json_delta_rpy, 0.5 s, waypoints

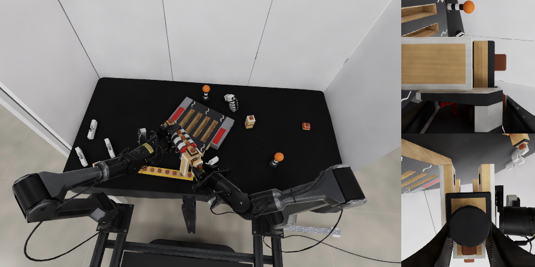R 122 -25 189, 67 61 -43, -54 79 27, 31. L 265 69 184, 72 -62 -30, 26 -15 95, 61. Camera -158 -24 922, 50 0 -87, 3 -100 2

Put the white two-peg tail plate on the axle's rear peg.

{"right": {"position": {"x": 5.3, "y": 2.8, "z": -1.5}, "rotation": {"roll": -0.1, "pitch": -0.1, "yaw": -0.1}, "grip": 0.00}, "left": {"grip": 0.20}}
